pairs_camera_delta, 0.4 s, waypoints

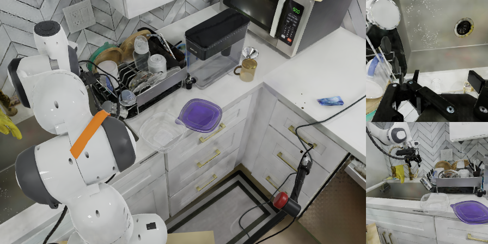R -427 -114 1144, -17 41 90, -85 40 -34, 89. Camera 1026, 0 -62 -78

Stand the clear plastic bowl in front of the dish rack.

position x=+152 y=+57 z=-35 rotation rx=-7.7 ry=+7.2 rz=-0.5
